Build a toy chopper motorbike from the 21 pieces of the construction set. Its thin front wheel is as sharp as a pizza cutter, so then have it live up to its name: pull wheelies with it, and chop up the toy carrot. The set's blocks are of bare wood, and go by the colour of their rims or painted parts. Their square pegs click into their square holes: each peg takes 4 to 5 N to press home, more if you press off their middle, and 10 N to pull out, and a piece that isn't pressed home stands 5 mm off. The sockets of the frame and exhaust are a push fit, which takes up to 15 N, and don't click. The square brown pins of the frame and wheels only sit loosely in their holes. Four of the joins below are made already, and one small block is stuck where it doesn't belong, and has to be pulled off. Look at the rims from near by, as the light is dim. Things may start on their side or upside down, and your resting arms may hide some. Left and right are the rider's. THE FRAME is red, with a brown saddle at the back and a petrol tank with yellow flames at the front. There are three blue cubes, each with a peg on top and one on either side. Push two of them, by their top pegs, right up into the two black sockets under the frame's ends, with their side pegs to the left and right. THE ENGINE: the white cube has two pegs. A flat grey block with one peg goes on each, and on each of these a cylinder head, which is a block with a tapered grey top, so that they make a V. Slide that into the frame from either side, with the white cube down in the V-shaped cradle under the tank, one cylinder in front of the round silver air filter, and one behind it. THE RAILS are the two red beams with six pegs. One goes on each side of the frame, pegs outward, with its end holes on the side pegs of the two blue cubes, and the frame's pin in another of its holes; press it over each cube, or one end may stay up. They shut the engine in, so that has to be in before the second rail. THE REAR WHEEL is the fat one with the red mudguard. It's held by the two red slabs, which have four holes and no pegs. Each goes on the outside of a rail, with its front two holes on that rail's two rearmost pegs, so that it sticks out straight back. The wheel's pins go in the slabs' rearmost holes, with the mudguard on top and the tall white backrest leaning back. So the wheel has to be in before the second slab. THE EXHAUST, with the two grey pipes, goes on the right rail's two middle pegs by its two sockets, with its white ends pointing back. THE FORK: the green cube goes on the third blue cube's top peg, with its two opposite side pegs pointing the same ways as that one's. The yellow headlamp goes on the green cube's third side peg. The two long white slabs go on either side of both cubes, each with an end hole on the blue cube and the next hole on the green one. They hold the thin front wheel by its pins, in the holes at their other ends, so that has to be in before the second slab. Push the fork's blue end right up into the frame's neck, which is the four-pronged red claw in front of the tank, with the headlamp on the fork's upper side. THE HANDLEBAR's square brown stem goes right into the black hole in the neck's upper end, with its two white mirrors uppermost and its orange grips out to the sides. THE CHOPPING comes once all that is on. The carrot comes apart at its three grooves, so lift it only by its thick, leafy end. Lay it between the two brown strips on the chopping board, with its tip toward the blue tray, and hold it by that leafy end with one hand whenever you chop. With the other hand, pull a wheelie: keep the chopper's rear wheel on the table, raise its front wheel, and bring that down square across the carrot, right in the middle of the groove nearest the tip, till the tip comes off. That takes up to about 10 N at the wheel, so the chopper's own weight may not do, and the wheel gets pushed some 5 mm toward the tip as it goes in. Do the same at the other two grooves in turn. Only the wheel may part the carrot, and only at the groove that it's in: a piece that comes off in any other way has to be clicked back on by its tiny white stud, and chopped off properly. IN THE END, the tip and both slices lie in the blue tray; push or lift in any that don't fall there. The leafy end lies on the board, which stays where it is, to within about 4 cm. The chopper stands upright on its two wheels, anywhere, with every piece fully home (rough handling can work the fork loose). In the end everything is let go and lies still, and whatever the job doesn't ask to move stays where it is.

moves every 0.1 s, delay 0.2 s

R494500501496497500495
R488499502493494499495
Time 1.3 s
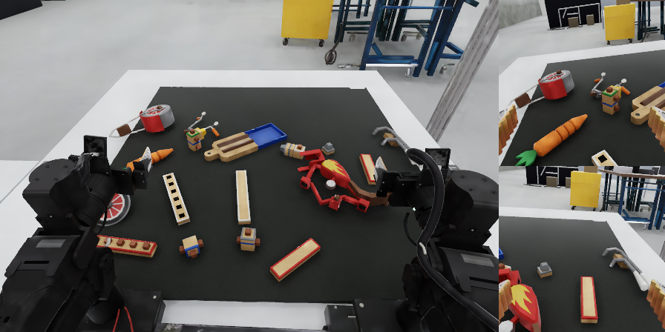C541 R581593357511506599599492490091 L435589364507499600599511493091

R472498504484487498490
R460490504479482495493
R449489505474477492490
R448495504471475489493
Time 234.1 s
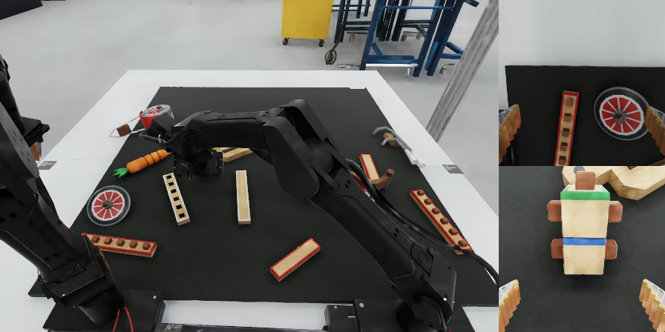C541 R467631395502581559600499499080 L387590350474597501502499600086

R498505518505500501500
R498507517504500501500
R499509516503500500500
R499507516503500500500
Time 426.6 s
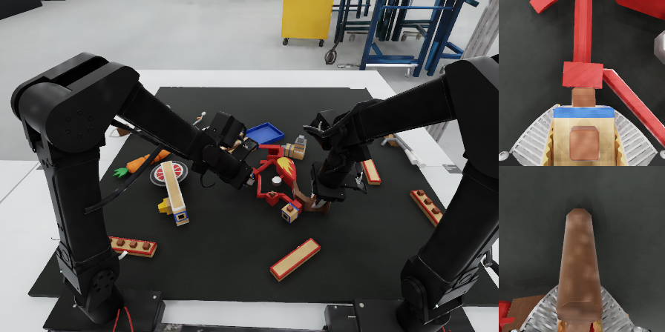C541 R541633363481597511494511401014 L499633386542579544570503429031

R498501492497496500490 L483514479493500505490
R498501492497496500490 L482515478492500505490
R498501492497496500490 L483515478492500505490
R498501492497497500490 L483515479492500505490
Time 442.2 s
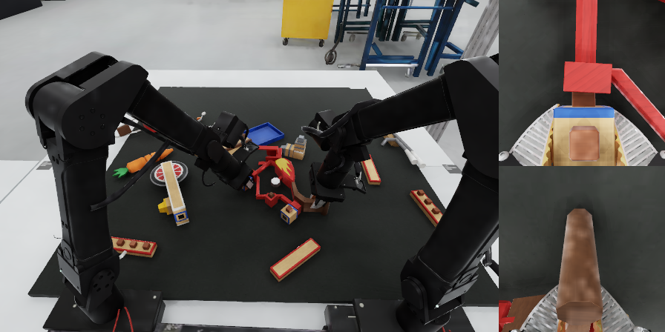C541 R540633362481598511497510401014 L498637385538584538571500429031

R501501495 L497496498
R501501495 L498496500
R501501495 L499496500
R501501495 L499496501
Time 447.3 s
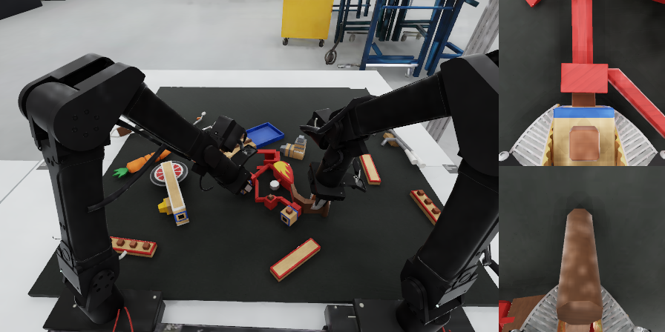C541 R540632361482598505499505400014 L497637383539584538570500429031

R502501501 L500501504
R501501501 L500501503
L500501503
L500501503
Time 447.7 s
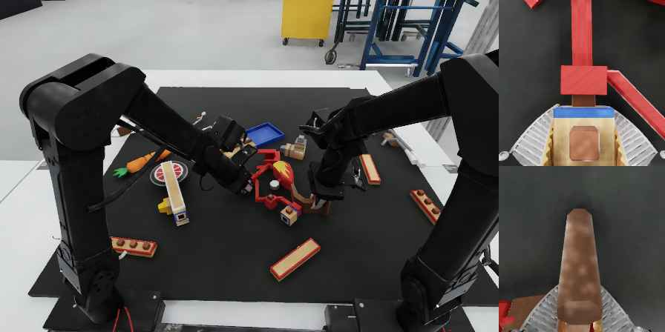C541 R540632361483598506499506400014 L497638383539584538570500429031

L500500503
L500500503
L500500503
L500500503
L500500503
L500500502
L500500502
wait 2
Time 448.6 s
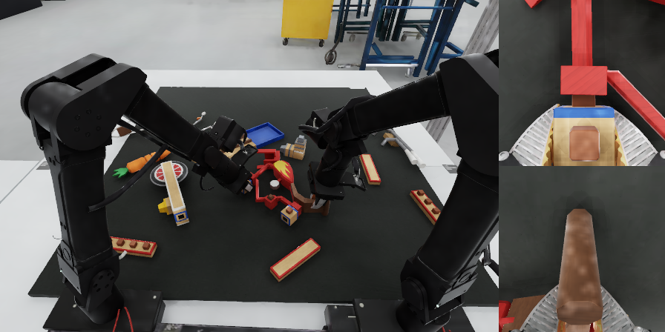C541 R540632361484598506499506400014 L498638384539583539570500429031

hold
L500500501
L500501500
L500501500500500500516
L500501500500500500516
L500501500500500500515
L495509489495501503500
L494514483493501505500
L494514483493501505500
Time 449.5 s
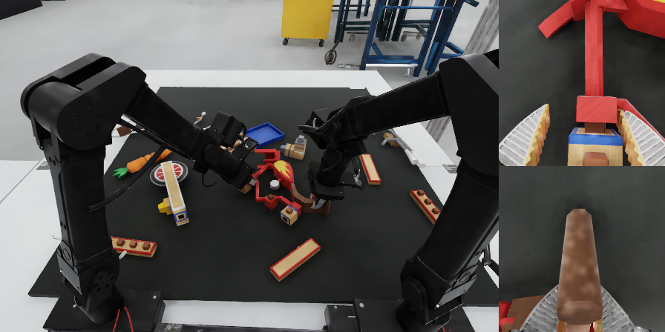C541 R540632361484599506499506400014 L499635388542579544571501430046

L492511482493501505500
L491508481493501505500
L487499477492500504500
L484490473491499504500
L481480472486492502508
L479477470479485501508
L480486471469475501511
L482494472462468500507
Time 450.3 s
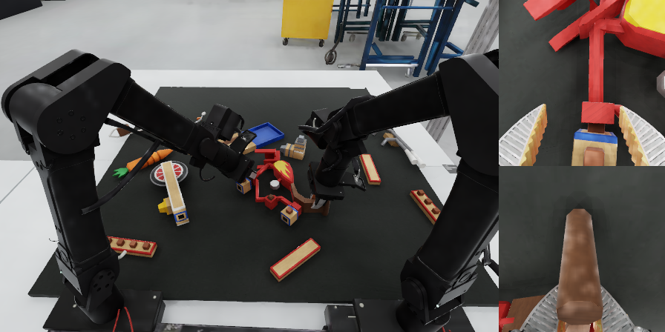C541 R540632361484599506499506400014 L499625389544576548575498434054

L481504470458461500511
L478514468455457501508
L477528465452454503511
L475534464451452504507
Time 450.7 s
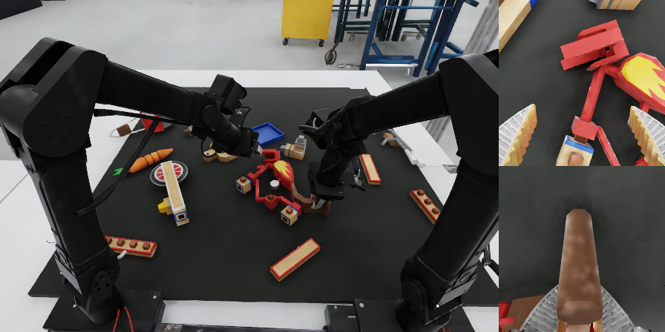C541 R540632361484599506499506400014 L501613394540580545590476464068

L475536463453451505500
L475534464455450506500
L476535464458451508500
L476537463460452510500
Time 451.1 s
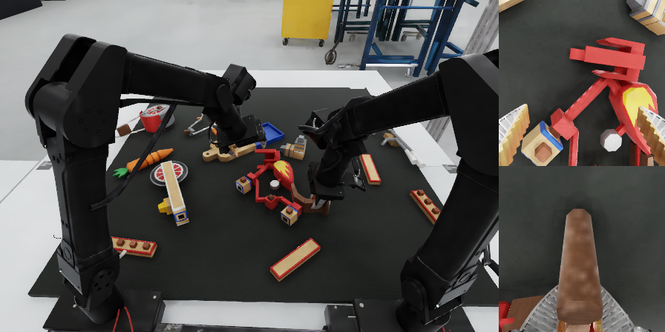C541 R540632361484599506499506400014 L501615397531588535593464508075

L475535460465461511500
L474531459469470512500
L474525457475481512500
L476520459479489512500
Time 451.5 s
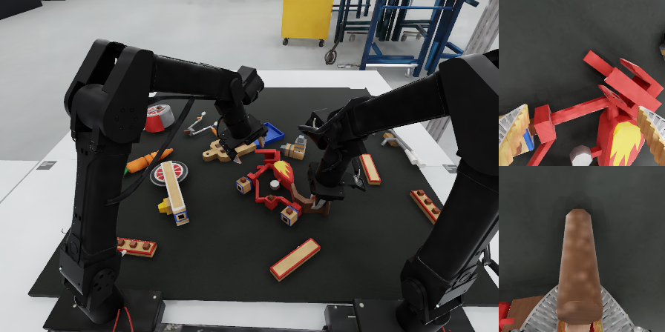C541 R540632361484599506499506400014 L501620399522594524576468556075

L477518459481495512500
L478517460482498511500
L479517461482499511500
L479517461482500511500
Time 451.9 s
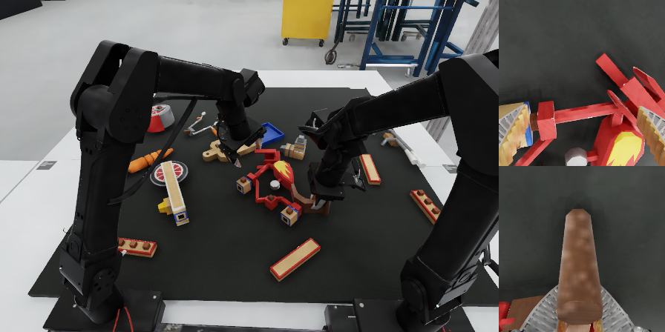C541 R540632361484599506499506400014 L501621399520595523571470564075

L479517461482500511500
L479517461483500511500
L480517461483500511500
L480517461483501511500
L480517461483501511500
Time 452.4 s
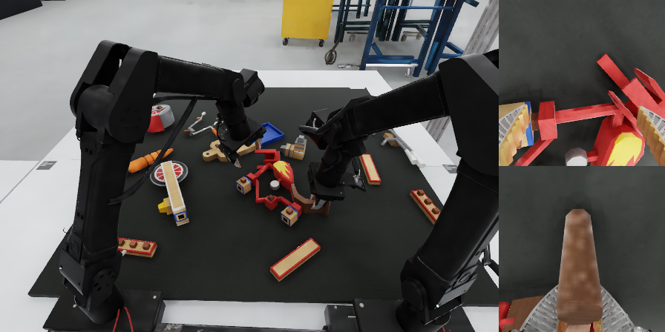C541 R540632361484599506499506400014 L500621399520595523570470564075

L480517461483501511500
L480517461483501511500
L480517461483501511500
L480517461483501511500
L480516462483501511500
L482515465484501510500
L483514469486500509500
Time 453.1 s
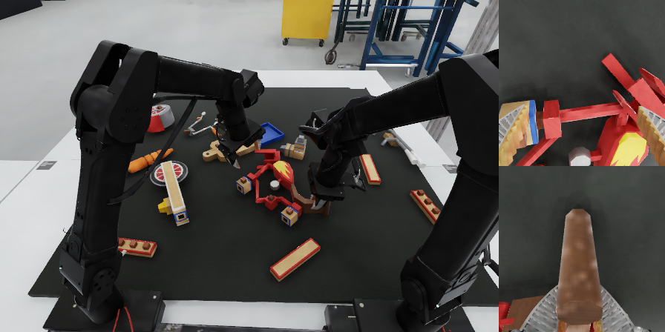C541 R540632361484599506499506400014 L499622398519596521571472565075

L485512472488500508500
L486510474488500507500
L486510474489501507500
L486510474489501507500
